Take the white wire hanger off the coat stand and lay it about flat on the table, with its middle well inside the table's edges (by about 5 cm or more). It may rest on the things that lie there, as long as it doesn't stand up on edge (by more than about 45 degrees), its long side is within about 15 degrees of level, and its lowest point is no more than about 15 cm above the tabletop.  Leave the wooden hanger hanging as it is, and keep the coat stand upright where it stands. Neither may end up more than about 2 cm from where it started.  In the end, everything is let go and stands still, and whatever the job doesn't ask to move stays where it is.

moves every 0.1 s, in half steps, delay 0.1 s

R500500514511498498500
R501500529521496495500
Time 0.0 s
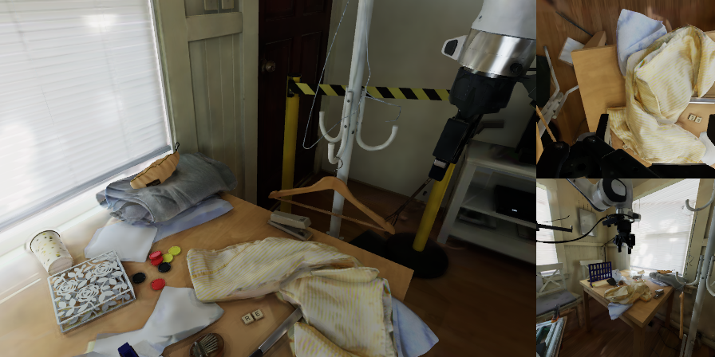C531 R576571373490600500436494424088e678487303

R502500547536492492495
R503502559545492487495
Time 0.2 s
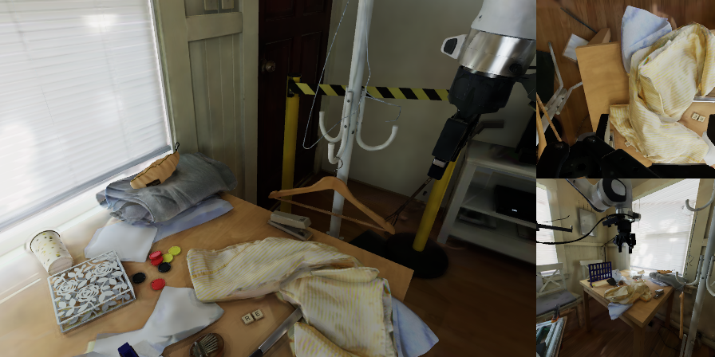C531 R576570376492599507437500422088e678487303

R504502565551492486492
R505502570553492486500
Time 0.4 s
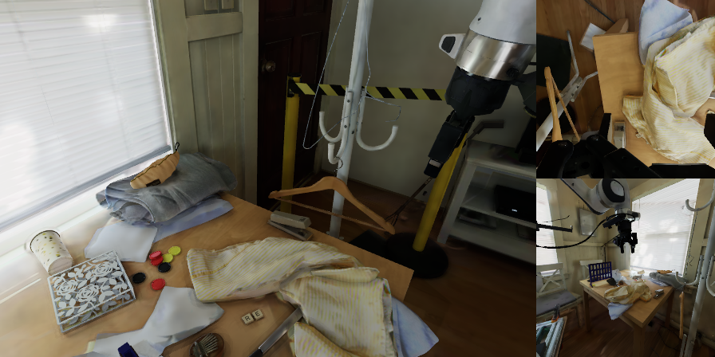C531 R576570381495598519440512421083e678487303

R505500572553490488494
R507500572553490488500
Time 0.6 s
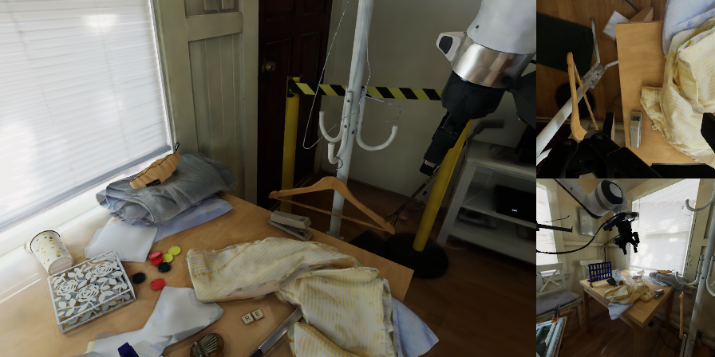C531 R576570385497596528442521422080e677487302

R507500570553490488494
R505500570553490488500
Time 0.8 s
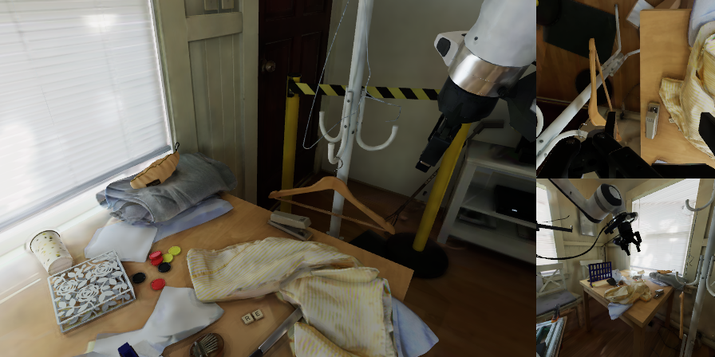C531 R576570391500590544446537424076e676487301

R503500567553490488494
R503500567553490488500
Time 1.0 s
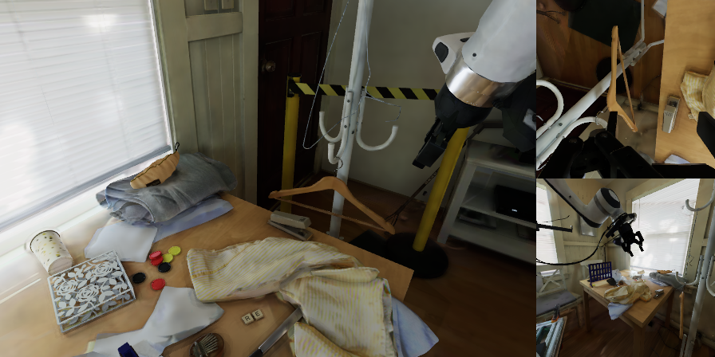C531 R576570395501585553448546427074e675487301

R503498567553490488494
R501498567553488488500
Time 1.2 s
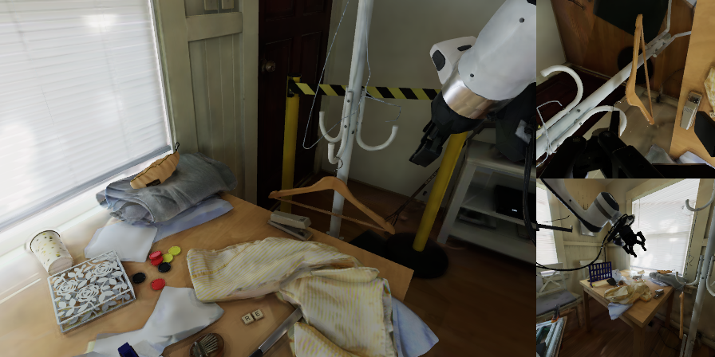C531 R577570400503577564452557433070e674487300

R501498567550488490494
R499498567550488490500
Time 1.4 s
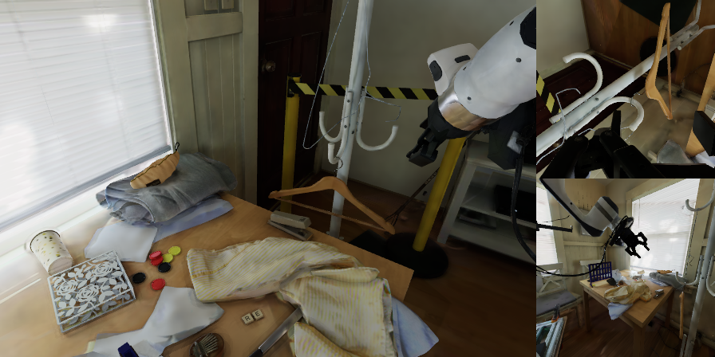C531 R577569406504565576458570442067e671487301

R500498565550488490494
R498500564550488490500
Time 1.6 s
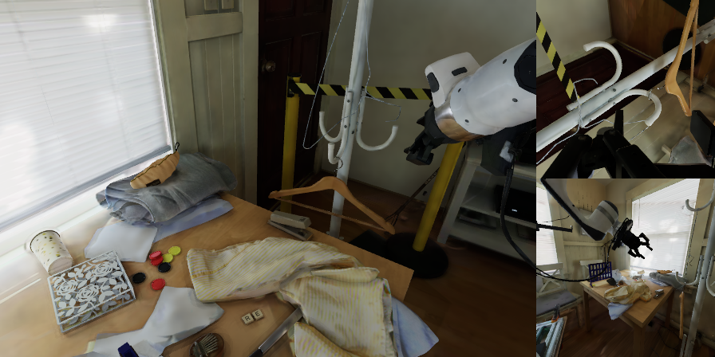C531 R577569410503557582461576449064e670487302

R498500564550488490495
R500496565551490488500
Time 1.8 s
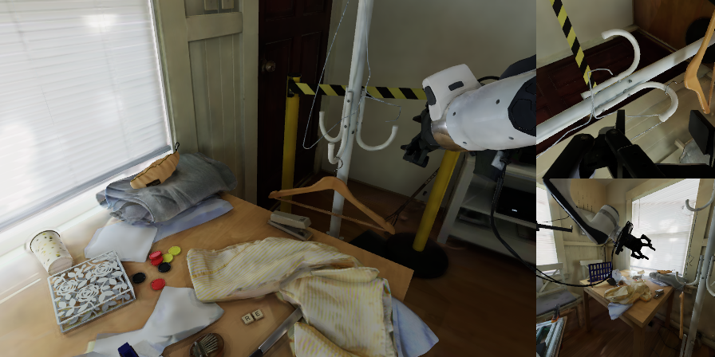C531 R577569415502546589465583458061e668487304

R498494564551490488494
R496494564550490490500
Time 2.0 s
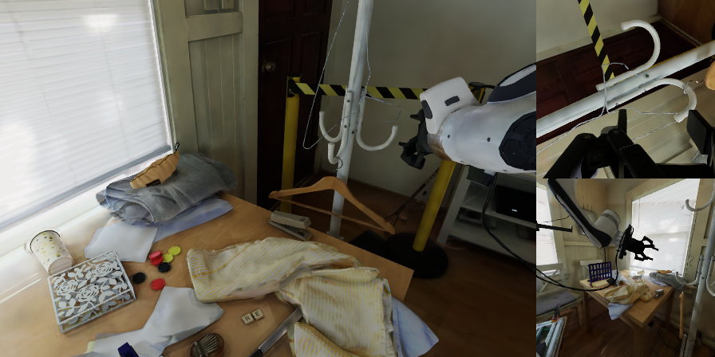C531 R577569420500534594469590468058e665487307

R495496546535492494500
R495498542533492495500
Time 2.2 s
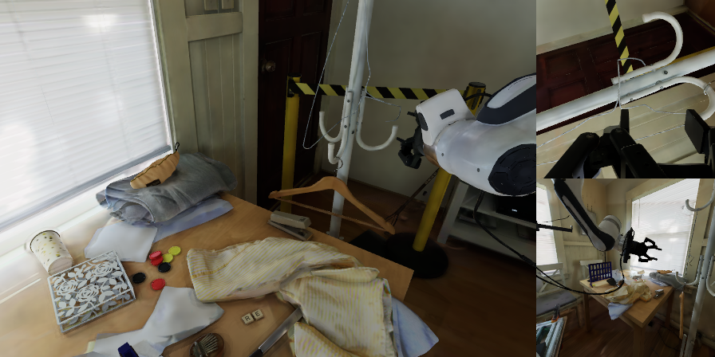C531 R578569424499522597473594478054e663488311

R496494538533492495500
R496490538533492495500
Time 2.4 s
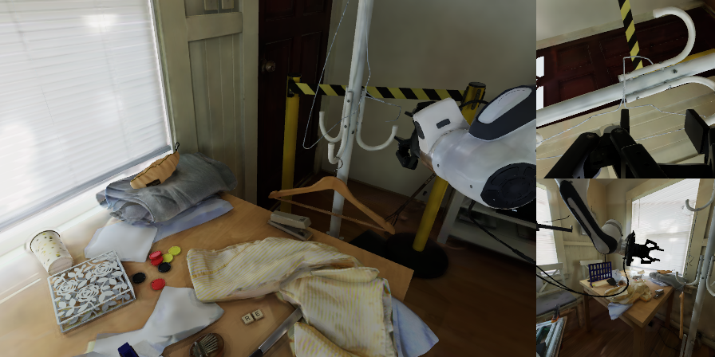C531 R577568428497513599475596487054e661488316

R496496526525494496500
R496498524521496497494
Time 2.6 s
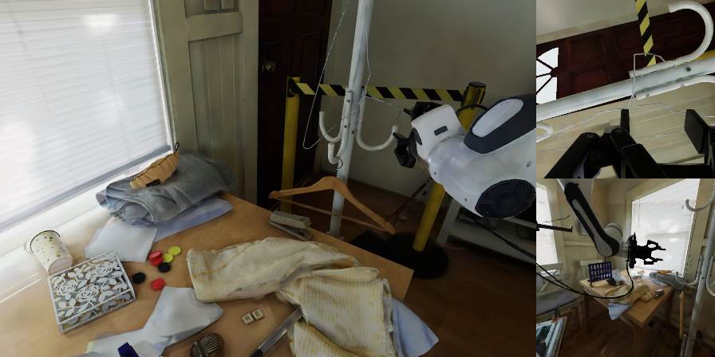C531 R577568430496508600477597492054e660489318

R495494519521496497494
R497492520521496497495
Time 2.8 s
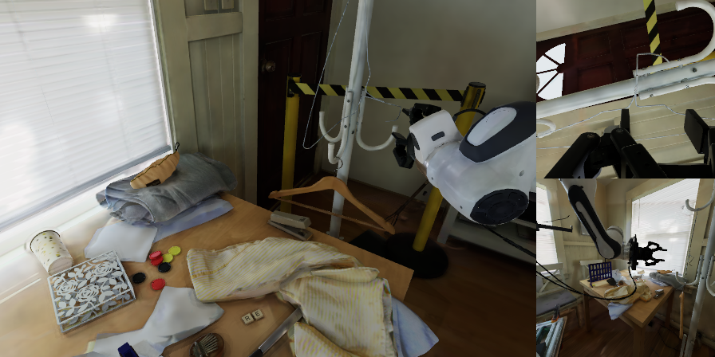C531 R577569432495503600478597496051e659489321

R496494522520494499500
R496496522518494499500
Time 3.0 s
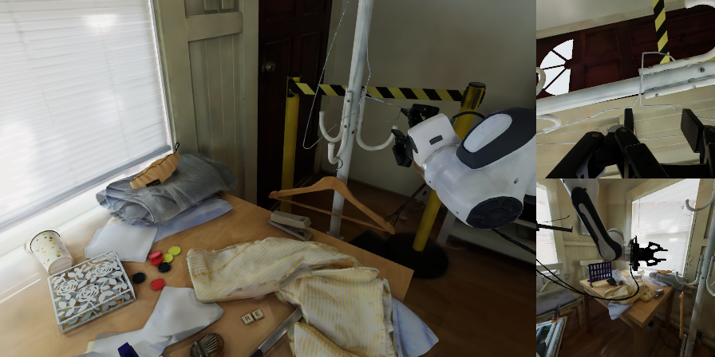C531 R577568433494498600479598501048e658490324

R498498522518494499500
R499498516514496498500
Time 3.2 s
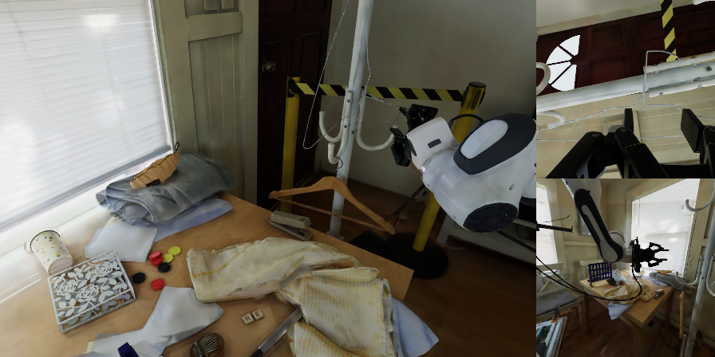C531 R577568435493494600480598505048e658490326

R500498510510498500500
R499496506506498501500
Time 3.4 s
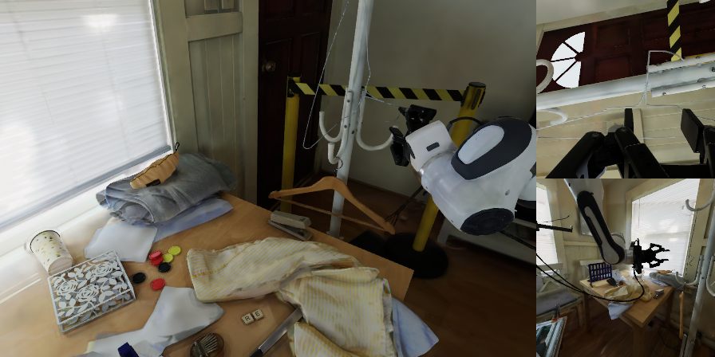C531 R577568435493492599481598506048e657491327

R499492504506498501500
R497490504506498501500
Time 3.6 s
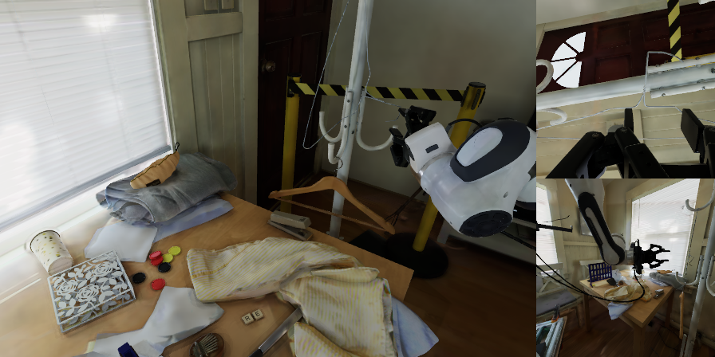C531 R577569436493492599481598507048e657491328

R499490504506498501500
R499496504
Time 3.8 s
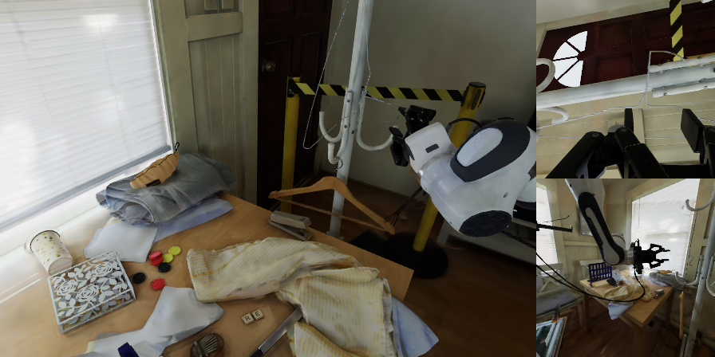C531 R577568436493491599481598508048e657491328

hold
hold
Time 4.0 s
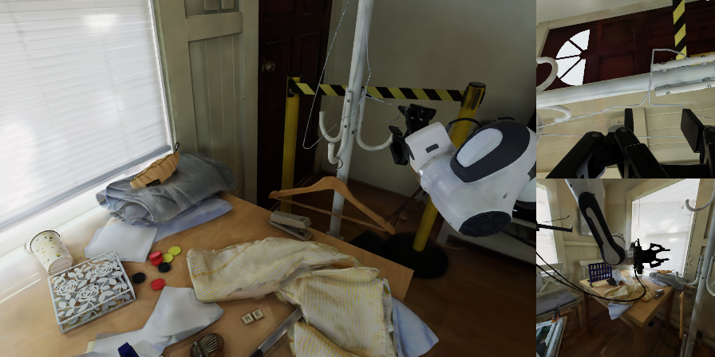C531 R577567436492489599481598509048e657491328

hold
hold
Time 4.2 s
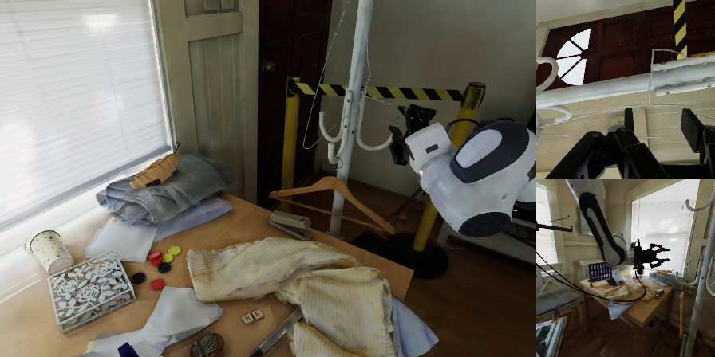C531 R577568436492489599481598509048e657491329

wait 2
R498498524
R498498548
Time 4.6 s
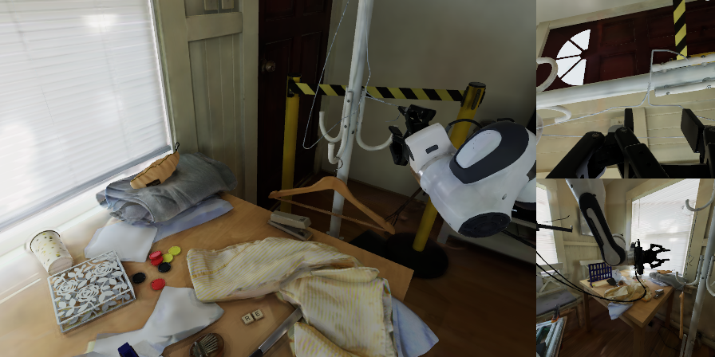C531 R577568436492489599481598509048e657491329

R496498576498500500496
R491502596
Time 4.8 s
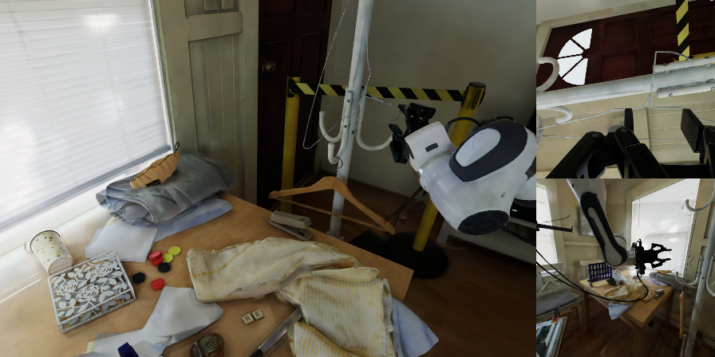C531 R578567439492488599481598511048e657492330

R487508591494500499500
R481508590494500499495
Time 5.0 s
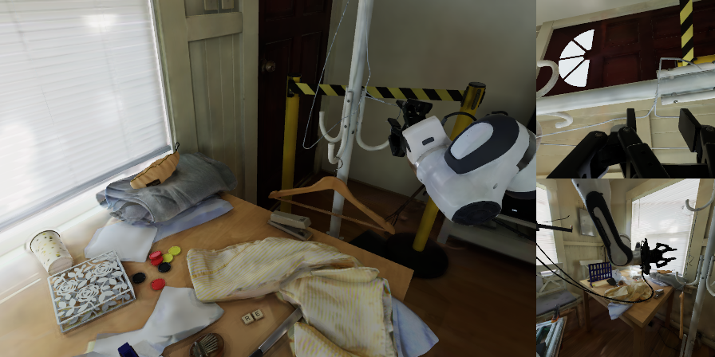C531 R578566447492487599480597511044e656493334

R478506588494498499495
R477502579494498497492
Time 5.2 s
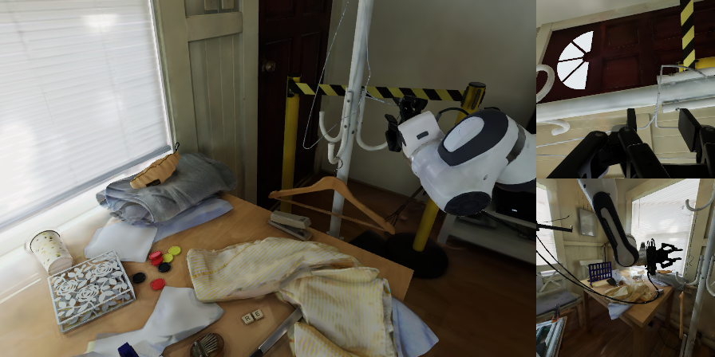C531 R578566453492487599479597511039e656494338

R478502573492498497500
R480502562493500495494
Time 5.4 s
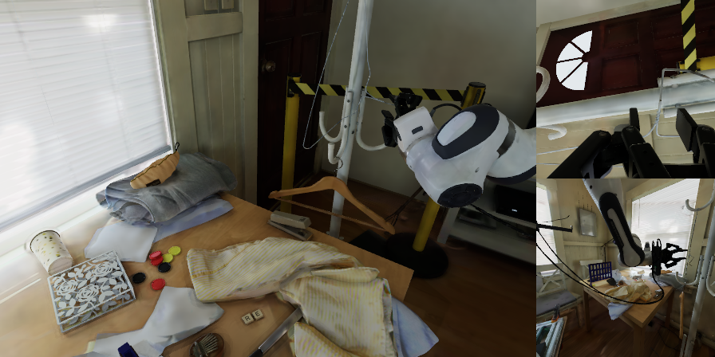C531 R578566457492487599479597511038e656495341

R479500551495500495500
R482500536495500495465
